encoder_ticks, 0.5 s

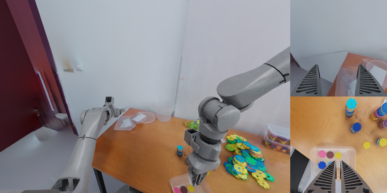R joints 49 -43 -157 -139 158 -18 -43, 35 -178 68, 0 0 -100, 25 -97 0, 12. L joints 68 0 0 -101 0 55 1, 508 233 117, 88 1 -47, 1 -100 -1, 119. Base. Camera -240 25 584, 90 -1 -43, -1 -100 0
2607,1554,263,461,3848,1840,1557,12,2820,2051,2050,899,2044,2677,2057,119,0,0,2048

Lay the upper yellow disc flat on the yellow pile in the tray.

2629,1551,263,490,3850,1782,1567,12,2820,2051,2050,899,2044,2677,2057,119,0,0,2048
